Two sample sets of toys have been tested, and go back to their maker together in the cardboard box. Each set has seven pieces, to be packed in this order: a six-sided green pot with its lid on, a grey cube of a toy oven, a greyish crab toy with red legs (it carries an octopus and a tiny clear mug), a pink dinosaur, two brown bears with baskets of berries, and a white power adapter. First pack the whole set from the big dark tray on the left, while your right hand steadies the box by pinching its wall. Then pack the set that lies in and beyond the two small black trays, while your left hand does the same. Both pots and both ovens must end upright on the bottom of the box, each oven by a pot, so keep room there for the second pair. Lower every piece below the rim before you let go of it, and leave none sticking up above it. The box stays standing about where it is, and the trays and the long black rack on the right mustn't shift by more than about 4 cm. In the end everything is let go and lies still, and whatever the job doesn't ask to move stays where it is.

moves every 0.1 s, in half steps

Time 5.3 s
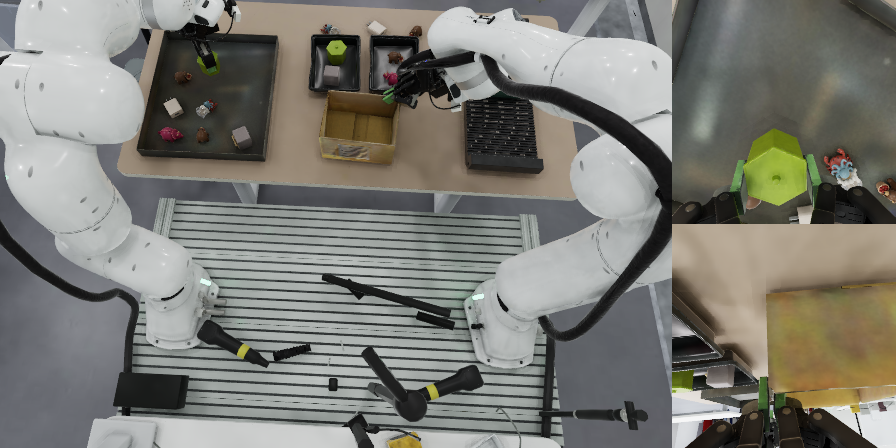C570 R531722416437577510486501401004e600611313 L415727448500600500546500411049e407614337

hold
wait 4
L529488484497506500490
L559476466496512498490
L596462448493518498490
L605460440493522498490
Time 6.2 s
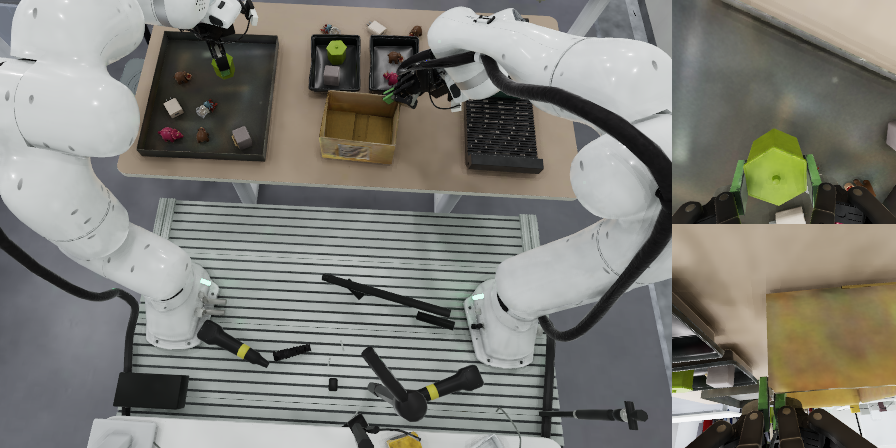C570 R531722416437577510486501401004e600611313 L430721440501600496536496407049e407612332

L612458436492522497490
L612458436492522497490
L612456436490522498490
L617456437490524498490
L618464436492522497490
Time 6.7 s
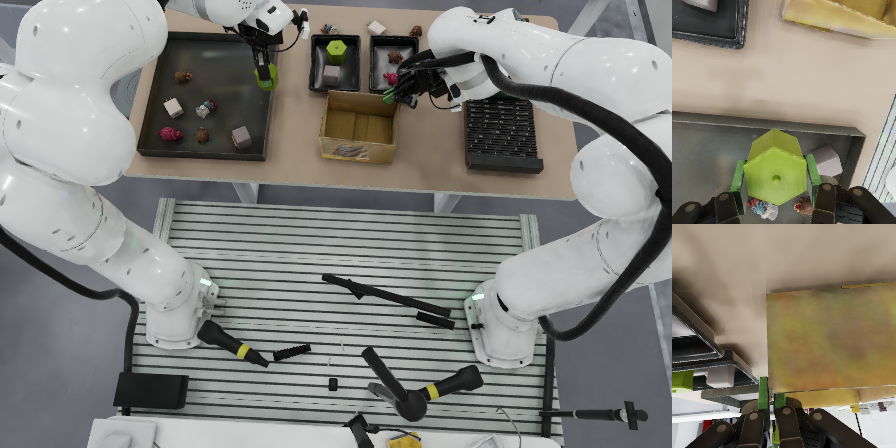C570 R531722416437577510486501401004e600611313 L460710422500599488514488402049e410611325

L617470437492522497490
L618482436492522500490
L621488436492524500490
L616498440492522500490
L609502444492520500490
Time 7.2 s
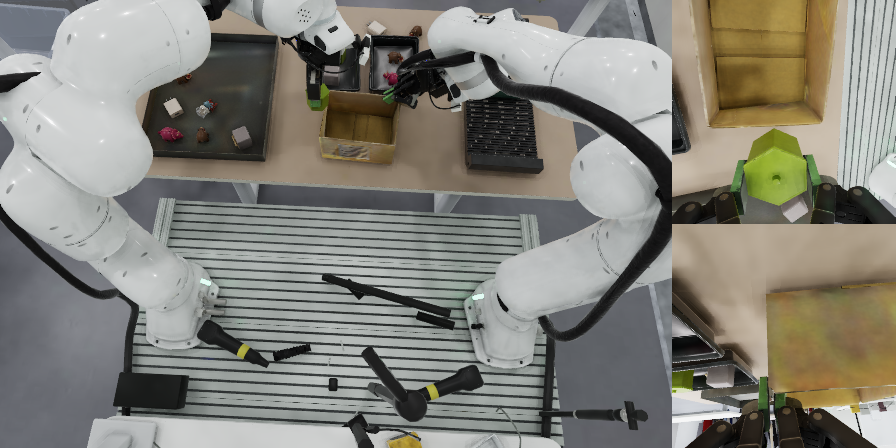C570 R531722416437577510486501401004e600611313 L491706404498598482492482402049e417612326

L579502461492514500490
L556502475494508500490
L520500492
L507498496
hold
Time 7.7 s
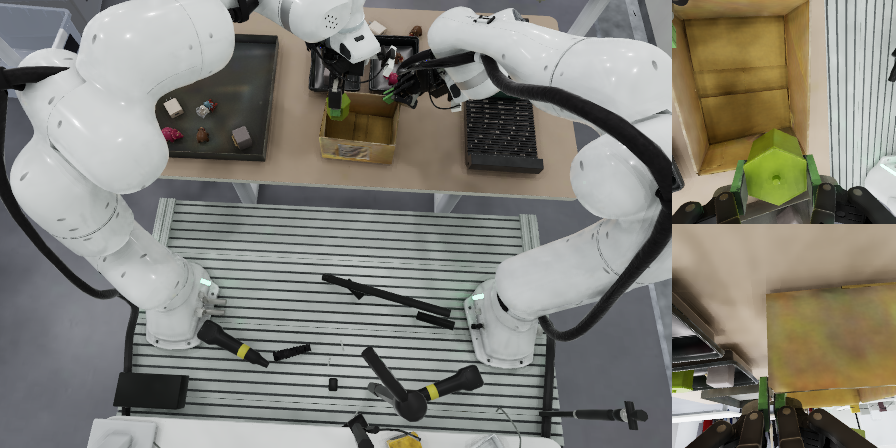C570 R531722416437577510486501401004e600611313 L501707400496598479487479403049e421614329

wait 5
L500534500
L500566500500502497490
L503594503
L503594503
L503572503
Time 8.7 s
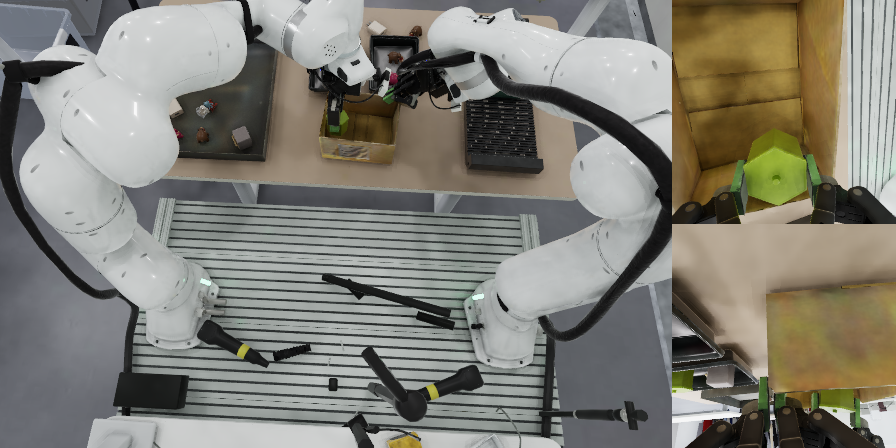C570 R531722416437577510486501401004e600611313 L500725399497598479486478403049e424616332

L503558503
L503538503
L501534501
L501518501500500500514
L501504501500500500505
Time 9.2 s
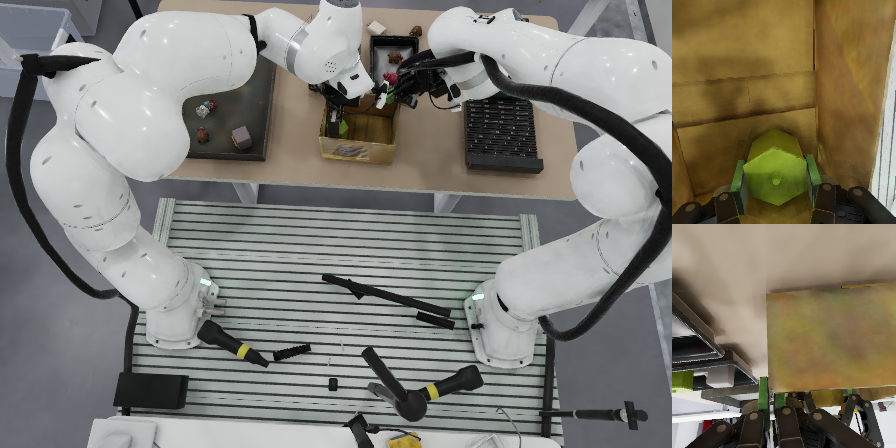C570 R531722416437577510486501401004e600611313 L500734399497598479486478403049e426618335

L503496503500500500505
hold
hold
hold
hold
L500470500
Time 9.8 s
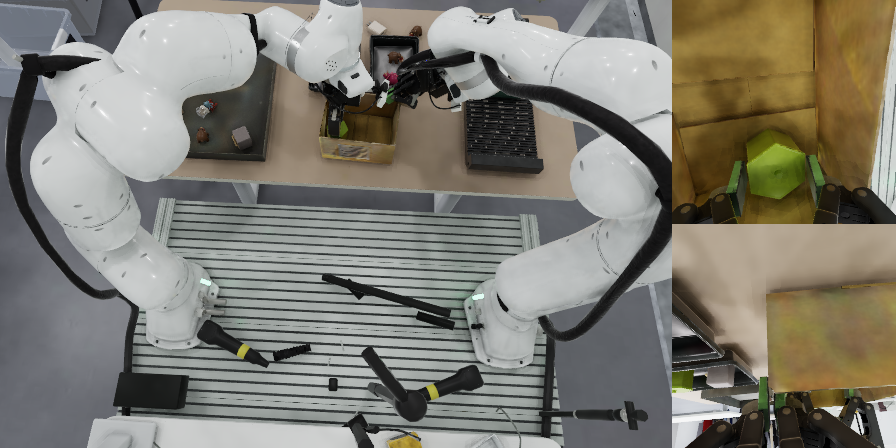C570 R531722416437577510486501401004e600611313 L501733400497598479486478403054e426617334

L499438501
L492406500
L487404498
L463436496503492503506
L439462497507484504506
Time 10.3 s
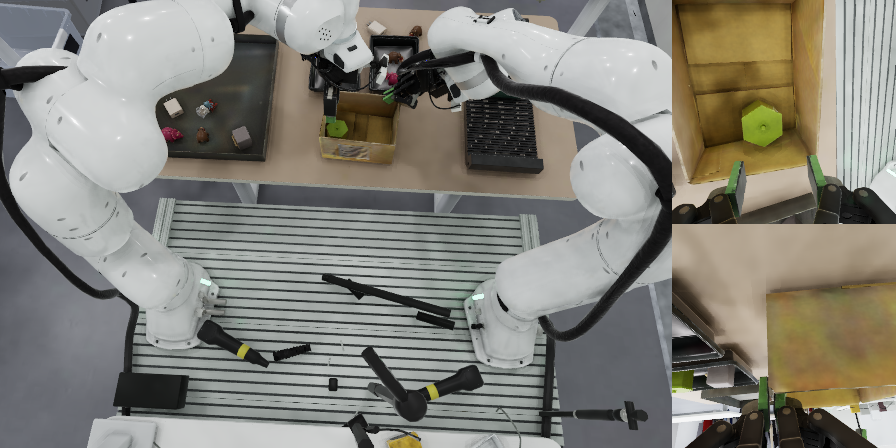C570 R531722416437577510486501401004e600611313 L496713400497598480490479403057e419613328

L398494494511476506509
L380506492514470506500
L373532490514468509500
L380544492512470510500
L384556494511470512500
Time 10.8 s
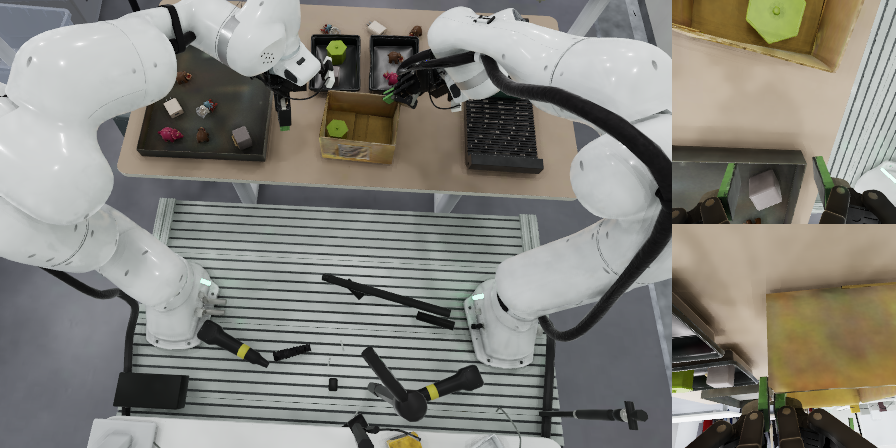C570 R531722416437577510486501401004e600611313 L468717398494599488516489402065e407609315

L384556496511470512500
L393550494511472509500
L401546494511474509500
L429534495508482506500
L451524497507488504500
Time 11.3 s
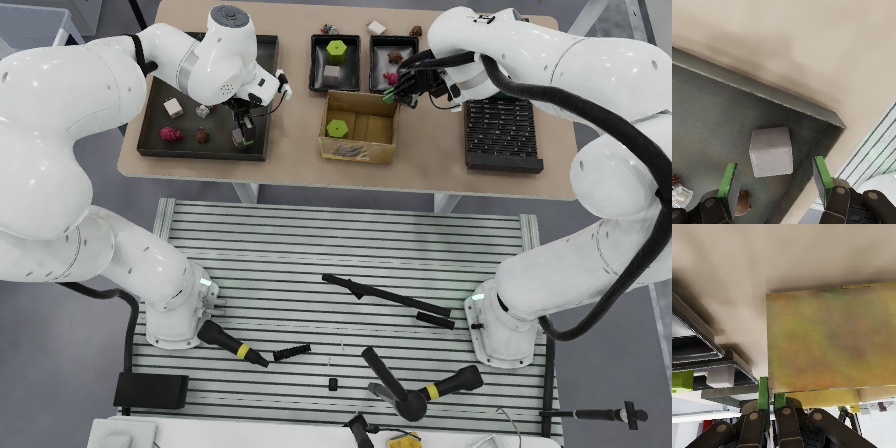C570 R531722416437577510486501401004e600611313 L441731397487599493541499409065e400608307

L482508501503494503500
L493502498
hold
hold
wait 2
L500512500505500487500
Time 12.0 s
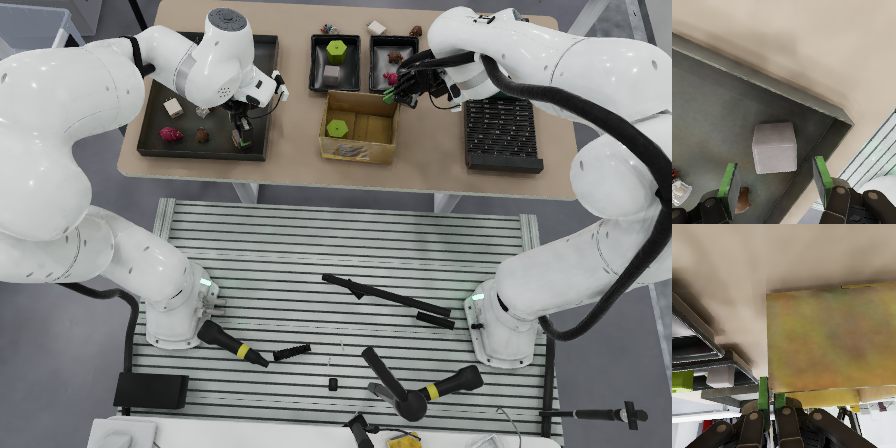C570 R531722416437577510486501401004e600611313 L439731397487599494543500410065e400608307

L499522501511502476500
L496530498511502476500
L497528497506500486500
L504514502502500496465
L503506503500500500465
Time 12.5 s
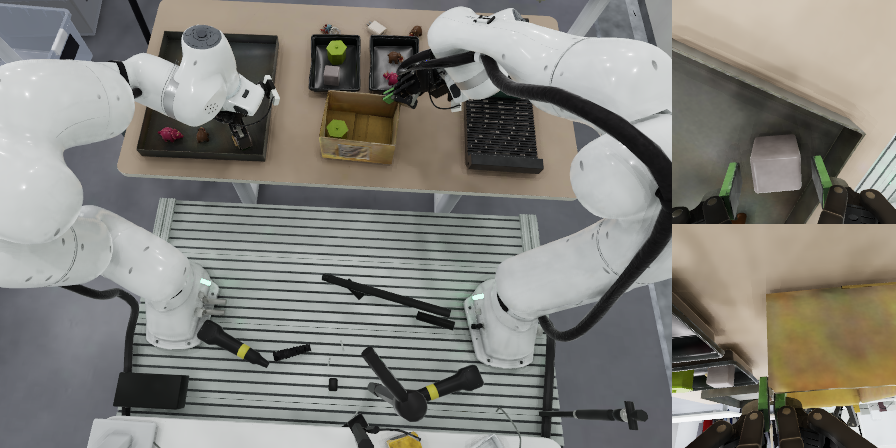C570 R531722416437577510486501401004e600611313 L439737397500600500543500410062e397608305

L501498501500502500467
L500498500500500500476
L500500500500500500484
L500500500500500500489
L500500500500500500489
L500500500500500500489
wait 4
L500482500
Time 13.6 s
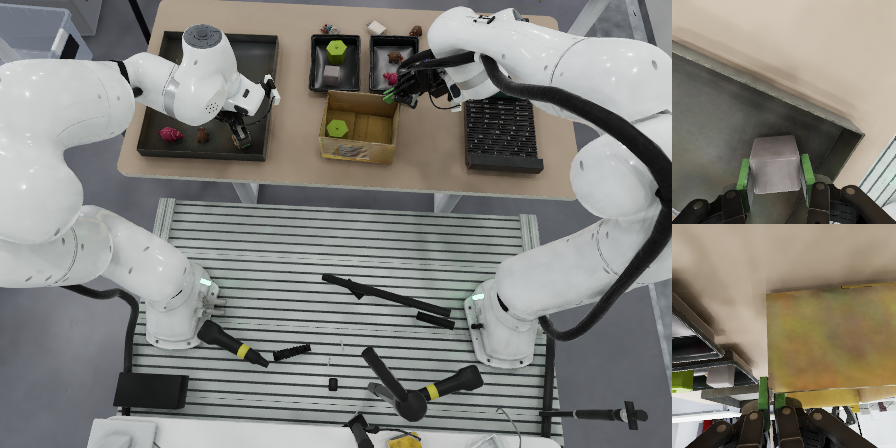C570 R531722416437577510486501401004e600611313 L439737397500600500542500409041e397608305

L500466500
L500444500
L499440499
L499464499
L500492500
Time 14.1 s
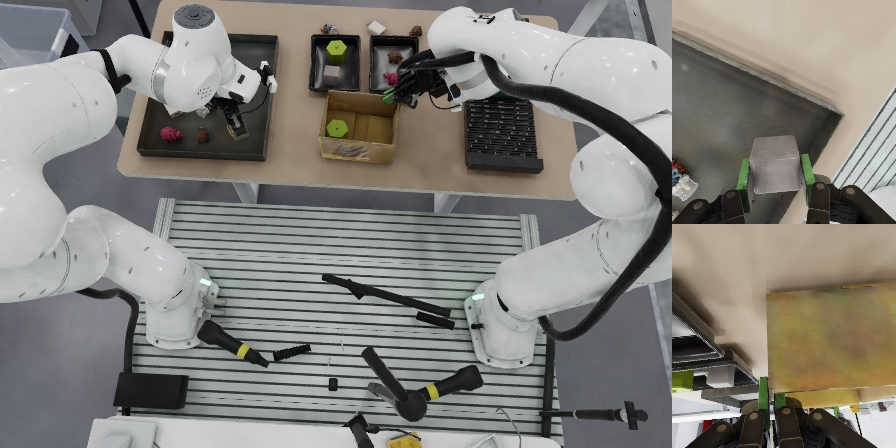C570 R532722416437577510486501401004e600611313 L439726397500600500543500409041e394609298

L501506501
L503502503
hold
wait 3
L528486507504488502490
L555474514506476503490
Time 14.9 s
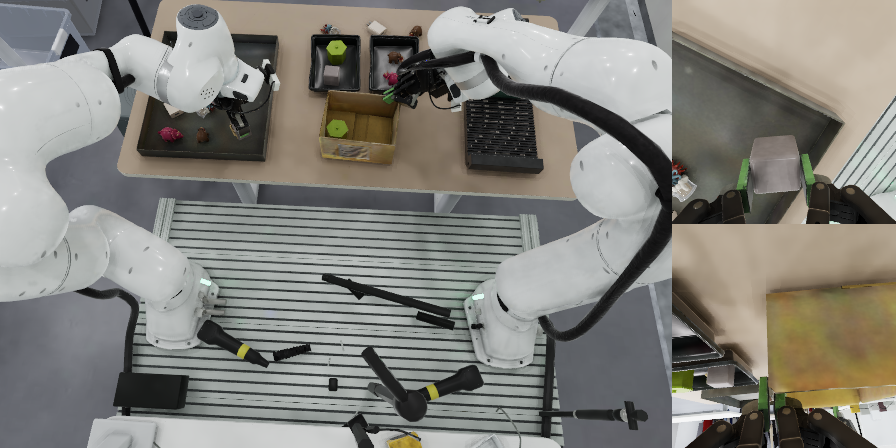C570 R532722416437577510486501401004e600611313 L440726398500600501546501411041e394609299

L588458521507464507490
L601454526505456511490
L612446529510454513490
L611446530510452513490
L609450532508450512490
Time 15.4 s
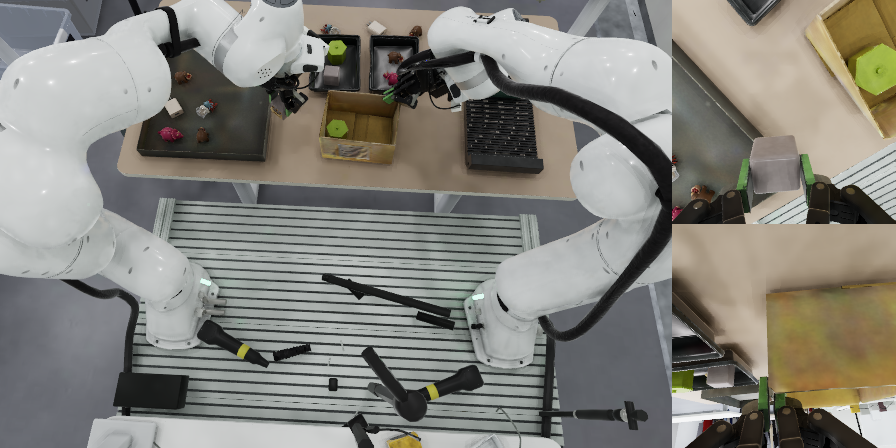C570 R532722416437577510486501401004e600611313 L468712404491599508576512436041e405608308

L611456533508450512490
L616472533508450514490
L619486531504450516490
L605508530501456516490
L585520529502460514490
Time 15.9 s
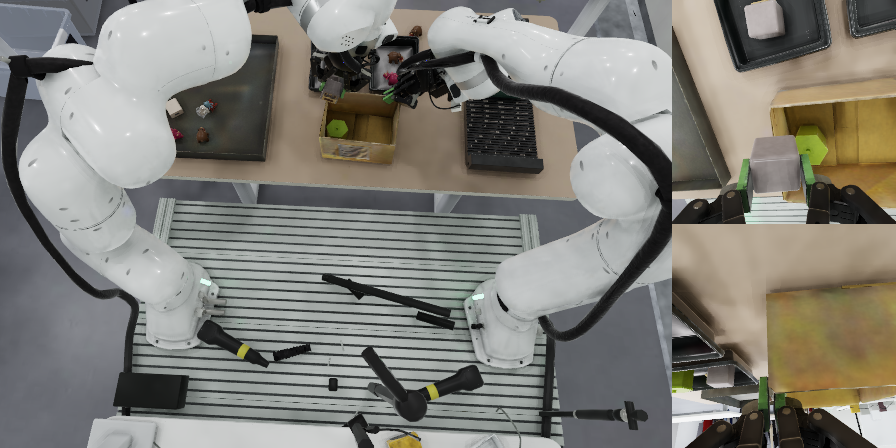C570 R532722416437577510486501401004e600611313 L500708412475597504595525481041e425617333

L549546517503478509490
L527564508
L504580504
L500584506
L500566503
